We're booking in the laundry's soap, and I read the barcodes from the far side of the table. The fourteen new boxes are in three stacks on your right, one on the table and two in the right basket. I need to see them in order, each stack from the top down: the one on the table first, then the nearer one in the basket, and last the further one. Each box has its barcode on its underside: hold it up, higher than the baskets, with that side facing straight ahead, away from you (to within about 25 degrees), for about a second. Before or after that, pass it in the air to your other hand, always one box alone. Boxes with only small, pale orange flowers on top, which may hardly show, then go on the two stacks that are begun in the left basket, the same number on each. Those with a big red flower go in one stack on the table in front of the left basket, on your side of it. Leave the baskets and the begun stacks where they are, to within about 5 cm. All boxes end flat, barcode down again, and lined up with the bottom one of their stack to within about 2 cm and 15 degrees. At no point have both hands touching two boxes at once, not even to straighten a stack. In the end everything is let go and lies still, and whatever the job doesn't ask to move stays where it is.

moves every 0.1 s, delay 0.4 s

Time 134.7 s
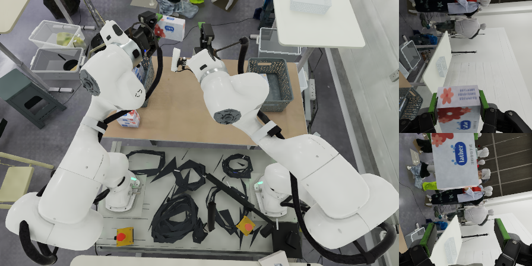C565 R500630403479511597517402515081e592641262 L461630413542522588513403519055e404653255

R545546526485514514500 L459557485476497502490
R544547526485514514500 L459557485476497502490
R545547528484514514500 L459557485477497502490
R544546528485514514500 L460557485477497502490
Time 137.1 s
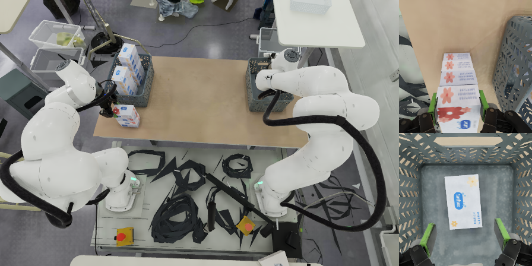C565 R594752451499593537600499505081e594634328 L391740390526597499507499600055e402636282

hold
hold
hold
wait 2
R501508500 L500500500499500500527
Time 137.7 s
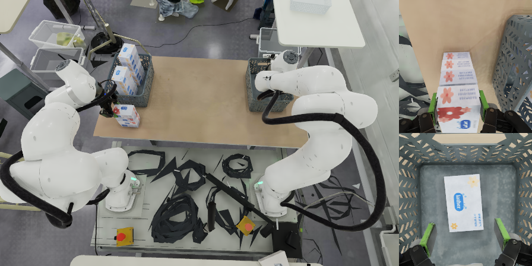C565 R594755452499593537600500505081e594634330 L392740390526597499507499600055e402636282

R500516499 L500500500499500500527
R500522500 L500491500500500500527
R499522500500499500500 L500483500500500500522
R500517500 L500478499500500500514
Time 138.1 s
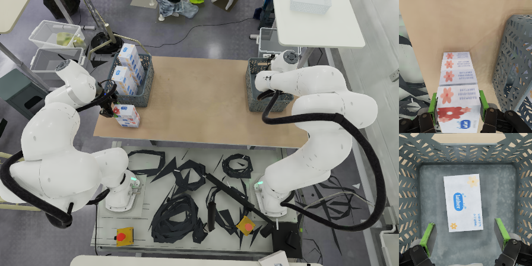C565 R594755451499593537600500505081e594634330 L392740390526597499507499600055e402636282

R500514501 L499481498499500500506
R500507501 L499492499
R500503501
L499502500
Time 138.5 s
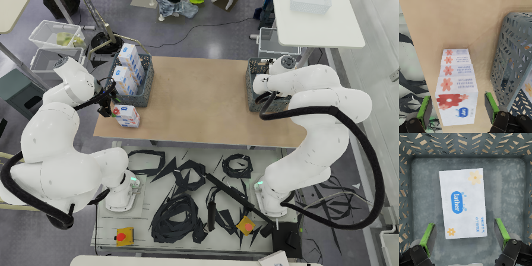C565 R594763451498593536600500506081e593636335 L392735391526596499508499600079e403637281

hold
hold
hold
hold
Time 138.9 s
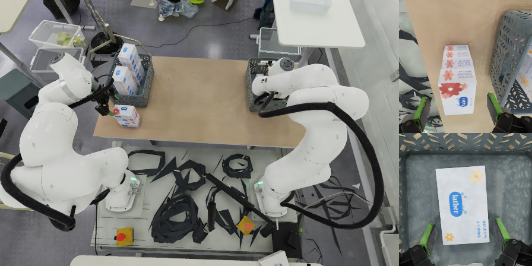C565 R594766451498593536600500506081e593638337 L392731390527596498508500600082e403637279

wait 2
R500499499500500500460 L506490501504501500500
R500499499500500500460 L512479503508501500500
R500499499500500500460 L519468503512501499500
R500499500500500500460 L521468501512501499500
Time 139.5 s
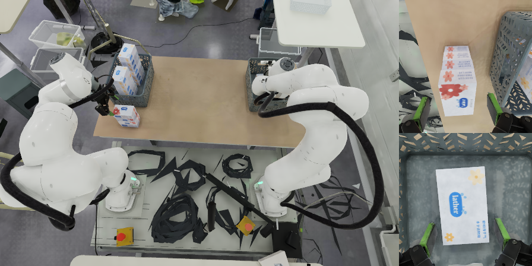C565 R594766451498593536600500506081e593638337 L392732390526596498508500600082e403637280

R500487500500500500460 L521469502512502499500
R500475500500500500460 L521469504512502499500
R500450500500500500460 L520468504513502499500
R499437499500500500460 L520468504512502499500
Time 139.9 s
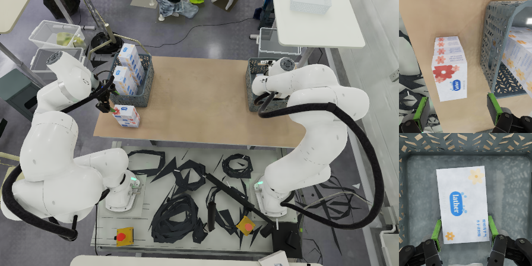C565 R594766451498593536600500506058e593637336 L397722392527596510509487599082e404642270

R492431496502498498490 L521468503512502499500
R486432493504496496490 L521469504512501499500
R473439488507494492490 L521468504513501499500
R467442484510492490490 L521468504513502499500
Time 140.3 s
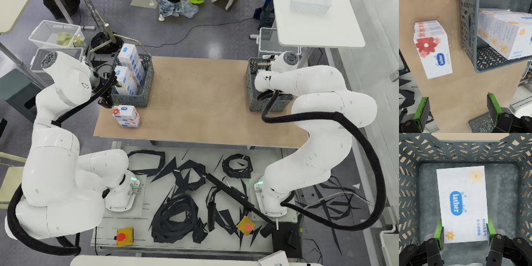C565 R594756451498593537600500506055e594635330 L404710394529593524512472595082e405649260

R458449481513490488490 L520468504512502499500
R455453479514489487490 L520468504512502500500
R453455480514489487490 L520468504512501500500
R454455480514488487490 L521468504512501499500
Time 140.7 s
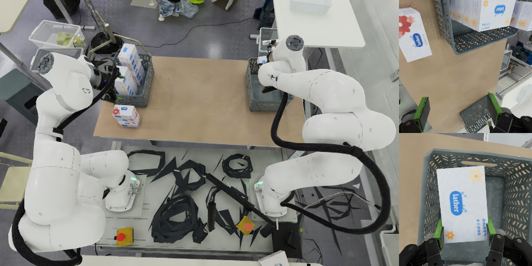C565 R586725448502590544599491514055e597630309 L413695396531585541514453587082e404657251

R455453481515488487490 L521468504512502499500
R455454480515489487490 L521468505513502499500
R454454480515489487490 L521468504513502499500
R454453481515488487490 L520469504512502500500
